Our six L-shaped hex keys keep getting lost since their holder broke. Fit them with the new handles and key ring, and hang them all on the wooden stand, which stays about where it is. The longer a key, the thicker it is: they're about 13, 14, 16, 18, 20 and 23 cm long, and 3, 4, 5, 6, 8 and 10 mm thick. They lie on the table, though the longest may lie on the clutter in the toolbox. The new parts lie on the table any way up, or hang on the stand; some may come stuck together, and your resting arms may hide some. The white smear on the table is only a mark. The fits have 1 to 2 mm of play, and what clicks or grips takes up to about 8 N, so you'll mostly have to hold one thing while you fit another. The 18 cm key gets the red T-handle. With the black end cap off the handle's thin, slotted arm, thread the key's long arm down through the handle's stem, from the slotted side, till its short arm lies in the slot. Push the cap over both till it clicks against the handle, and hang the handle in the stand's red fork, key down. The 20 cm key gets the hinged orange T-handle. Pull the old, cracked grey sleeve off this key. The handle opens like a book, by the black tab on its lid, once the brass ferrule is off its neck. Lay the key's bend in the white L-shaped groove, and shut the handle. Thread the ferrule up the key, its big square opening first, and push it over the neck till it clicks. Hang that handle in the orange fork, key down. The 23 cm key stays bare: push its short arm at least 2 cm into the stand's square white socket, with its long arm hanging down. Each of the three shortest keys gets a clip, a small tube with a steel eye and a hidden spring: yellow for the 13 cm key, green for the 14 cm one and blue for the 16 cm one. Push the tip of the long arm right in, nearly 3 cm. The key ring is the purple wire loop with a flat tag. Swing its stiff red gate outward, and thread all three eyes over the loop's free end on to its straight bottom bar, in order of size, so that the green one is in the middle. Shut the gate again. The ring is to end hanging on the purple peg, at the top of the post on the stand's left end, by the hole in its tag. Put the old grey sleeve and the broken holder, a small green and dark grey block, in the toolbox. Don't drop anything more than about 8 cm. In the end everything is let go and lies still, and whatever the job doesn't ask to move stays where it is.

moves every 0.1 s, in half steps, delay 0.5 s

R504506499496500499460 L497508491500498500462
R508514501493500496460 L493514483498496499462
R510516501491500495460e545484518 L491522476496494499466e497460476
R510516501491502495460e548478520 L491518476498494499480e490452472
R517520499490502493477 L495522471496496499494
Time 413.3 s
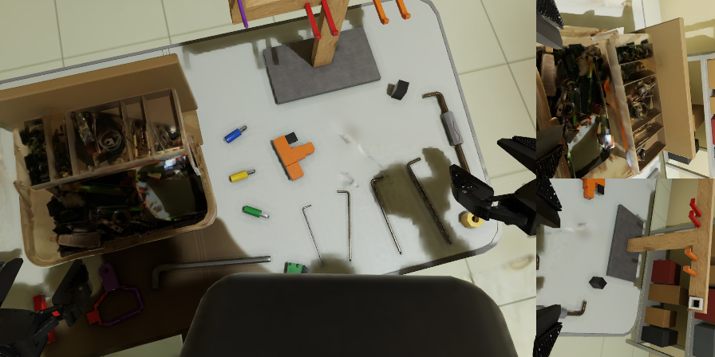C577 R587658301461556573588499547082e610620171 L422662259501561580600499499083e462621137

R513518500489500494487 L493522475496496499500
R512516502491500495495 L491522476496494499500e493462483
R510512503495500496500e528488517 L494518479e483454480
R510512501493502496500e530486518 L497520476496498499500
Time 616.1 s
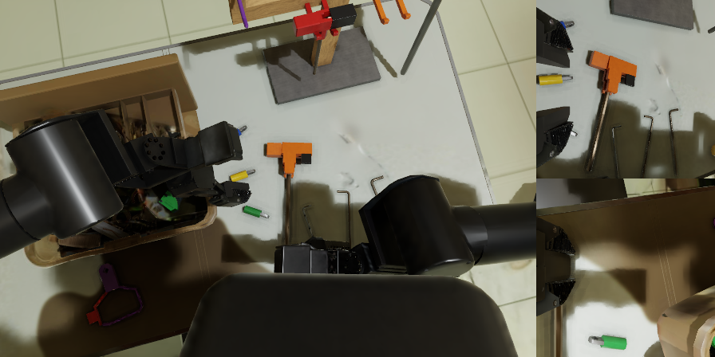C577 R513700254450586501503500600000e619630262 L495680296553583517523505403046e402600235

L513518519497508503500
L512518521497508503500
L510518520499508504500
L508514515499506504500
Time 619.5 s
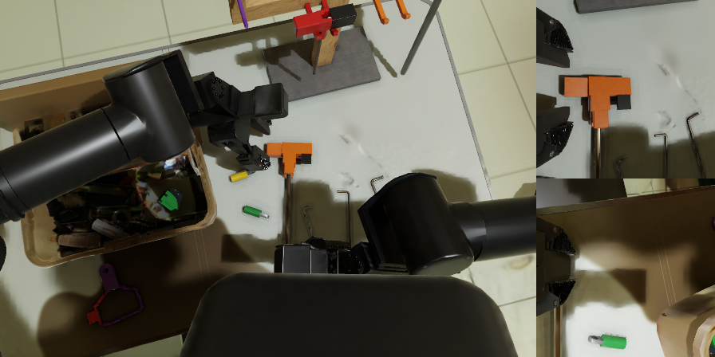C577 R513700254450586501503500600000e619628264 L506695312546589500499500400046e424605257

L503508499
L504512499
L504512499
L505510497
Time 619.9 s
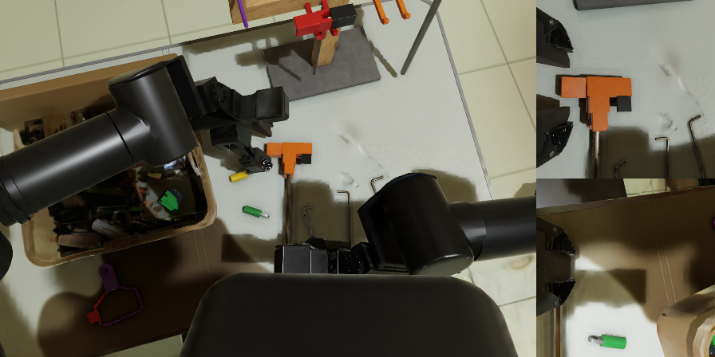C577 R513700254450586501503500600000e619628264 L507697312546589500500500400046e424607257

L505510497
L504510499
L504510499
L504510499
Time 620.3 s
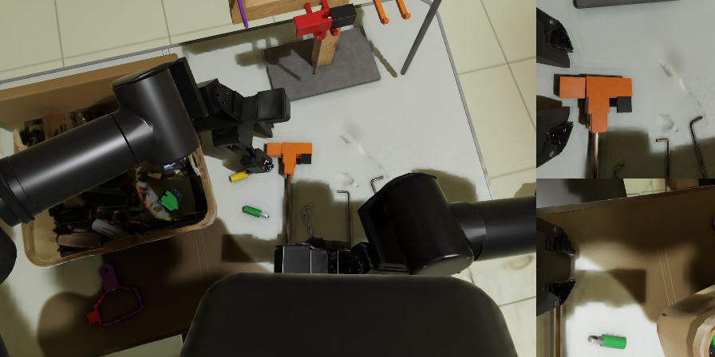C577 R513700254450586501503500600000e619628264 L507699313546589500500500400046e425607257

L505510497
L505510497
L504508499
L502504501500500500460
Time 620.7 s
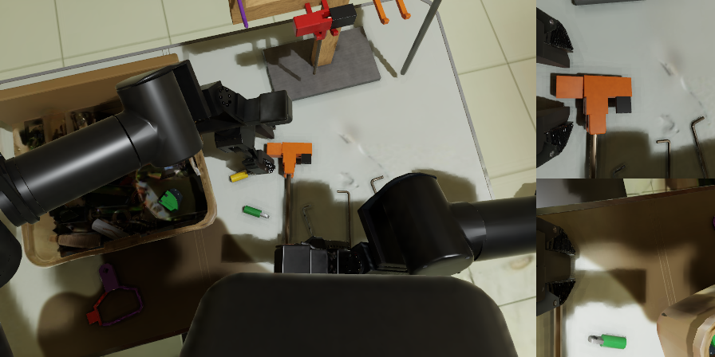C577 R513700254450586501503500600000e619628264 L508700312546589500500500400046e426608257

L500502500500500500460
L501502498500500500463
L501502498500500500475
L501502498500500500475
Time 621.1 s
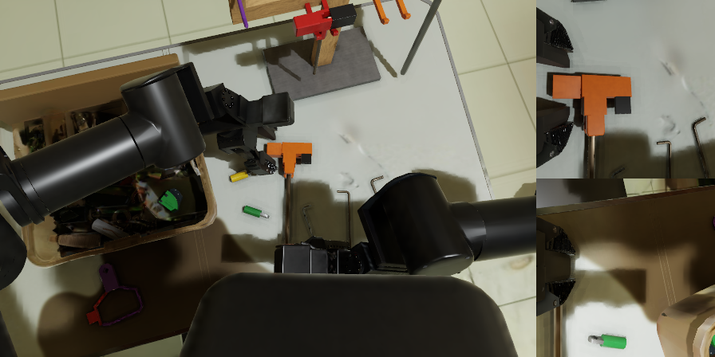C577 R513700254450586501503500600000e619628264 L509702312546589500500500400046e427609258

L501502498500500500475
L500502500
L498502499
L498502499
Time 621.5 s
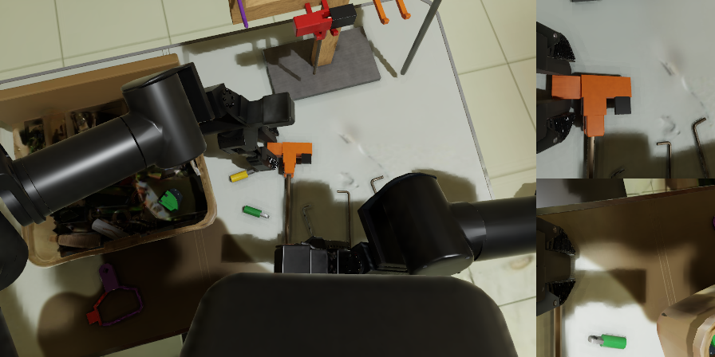C577 R513700254450586501503500600000e619628264 L509702312546589500500500400026e427609258

L498500499
R501502504 L499500497
R501502509 L498502499
R501500511 L498502499
R501500511
R501500511
R500500513
R499500510
R500500513
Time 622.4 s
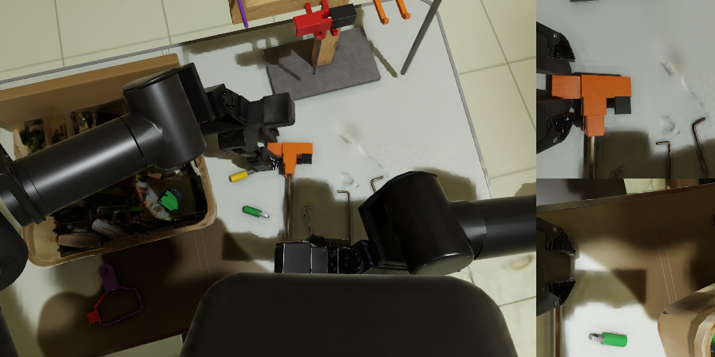C577 R513701255450586501503500600000e619628264 L509702312546589500500500400026e427609258

R503500511
R503500511
R500498506
R499498504
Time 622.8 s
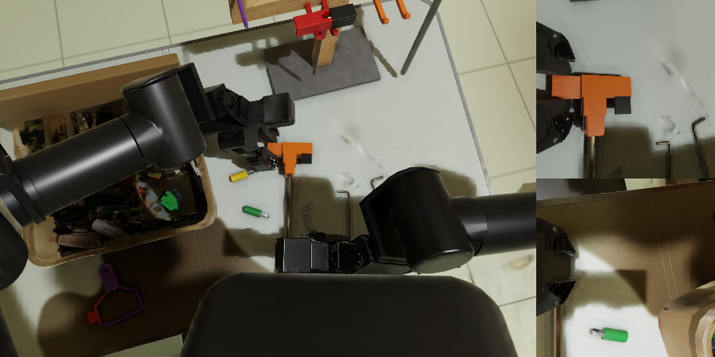C577 R513701257450586501503500600000e620627265 L509702312546589500500500400026e427609258

hold
hold
R501500504
R502500507
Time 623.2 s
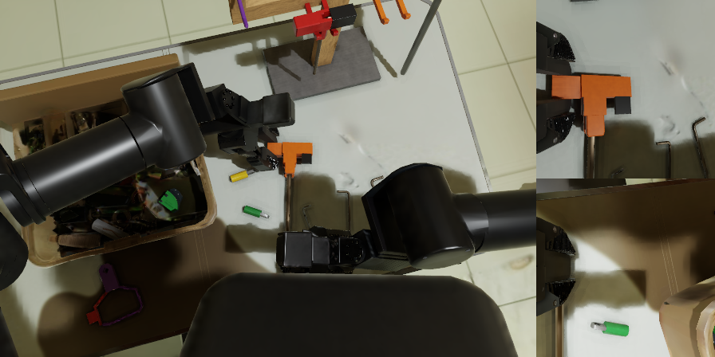C577 R514701259450586501503500600000e620626265 L509702312546589500500500400026e427609258

R501500511
R500500513
R501500515
R500500500500500500500
hold
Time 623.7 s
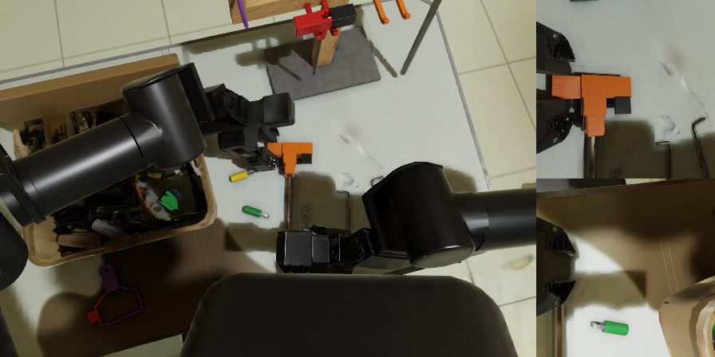C577 R514701259450586501503501600000e620626266 L509702312546589500500500400026e427609258

hold
hold
hold
L501500498500504500490
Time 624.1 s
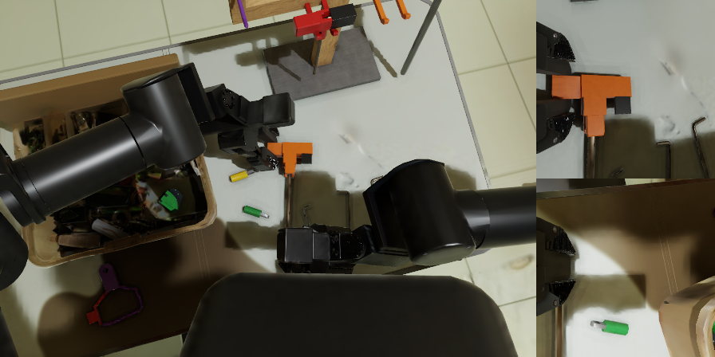C577 R514701260450586500502502600000e620625266 L509702312546589500500500400026e427609258

L502500494500508500490
L501500496
L501500496
hold
hold
